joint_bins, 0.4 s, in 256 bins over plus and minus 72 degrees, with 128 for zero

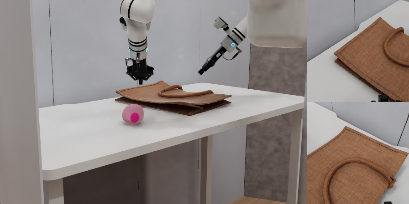R joints 16 105 -98 -84 53 52 -35, 429 -162 105, 52 43 -73, 66 -75 3, 0. L joints -84 -89 67 -79 -119 -61 160, 424 170 104, 47 -49 -73, -74 -67 -2, 0. Camera -639 1169 322, 69 -69 -19, -71 -71 0

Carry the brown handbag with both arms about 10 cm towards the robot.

132 126 128 131 132 133 128 0 125 127 131 133 138 131 117 0
